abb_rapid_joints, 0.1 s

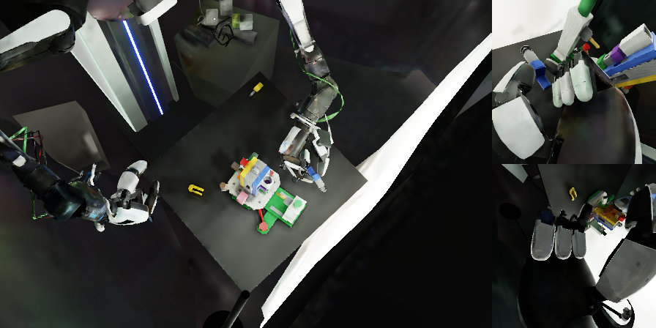R joints -15 -29 66 34 -51 -26, 326 -259 177, 1 99 -14, -55 12 83, 55, tips 35 114 71, 39 35 78, 22 74 5, 36 74 -9, 47 74 -25. L joints 34 -87 113 -97 58 -92, 618 77 72, 73 -7 -68, -21 -97 -13, 16, tips 43 -93 74, 42 -47 76, 28 -73 16, 41 -70 3, 56 -67 -11. Camera 691 -271 1244, -19 19 -96, 70 71 0
T_ROB_R: MoveAbsJ [-15.5,-29.2,65.7,33.7,-50.5,-25.7], vmax, fine, tool0;
T_ROB_R: g_MoveTo 54.6;
T_ROB_R: Set_thumb [34.6,114.2,71.2];
T_ROB_R: Set_index [38.9,34.9,77.7];
T_ROB_R: Set_middle [21.7,74.2,4.8];
T_ROB_R: Set_ring [36.2,73.7,-9.3];
T_ROB_R: Set_little [47.1,74.0,-25.0];
T_ROB_L: MoveAbsJ [33.9,-86.6,113.4,-96.6,57.6,-91.8], vmax, fine, tool0;
T_ROB_L: g_MoveTo 16.1;
T_ROB_L: Set_thumb [43.0,-92.5,73.5];
T_ROB_L: Set_index [42.3,-47.3,75.8];
T_ROB_L: Set_middle [27.9,-72.7,16.4];
T_ROB_L: Set_ring [41.3,-70.2,2.7];
T_ROB_L: Set_little [55.7,-67.4,-11.5];

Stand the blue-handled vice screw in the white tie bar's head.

T_ROB_R: g_MoveTo 59.9;
T_ROB_R: Set_thumb [34.7,113.6,71.2];
T_ROB_R: Set_index [39.0,35.7,77.6];
T_ROB_L: MoveAbsJ [32.5,-84.9,110.5,-88.6,56.3,-83.1], vmax, fine, tool0;
T_ROB_L: g_MoveTo 0.0;
T_ROB_L: Set_thumb [43.0,-92.8,73.6];
